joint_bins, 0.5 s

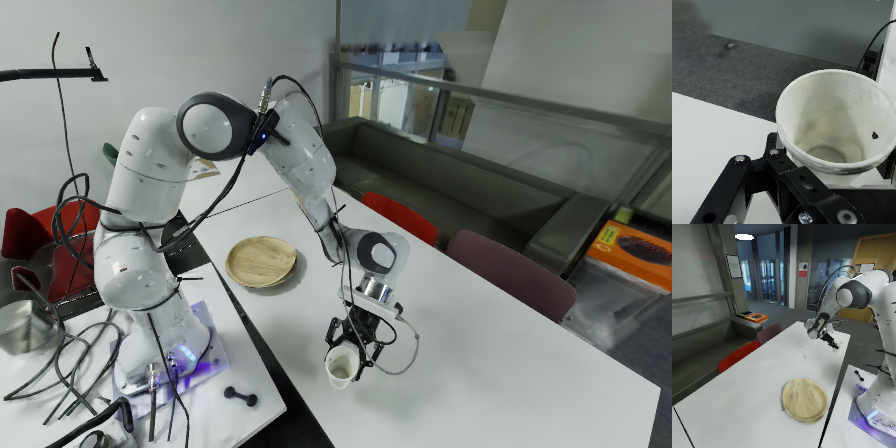R joints -1 31 -29 -121 -30 108 -35, 285 -344 126, -78 -34 -53, -40 92 0, 65. Camera 98 -564 771, 47 63 -61, 81 -59 2

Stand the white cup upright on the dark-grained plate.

133 117 137 125 143 107 141 188
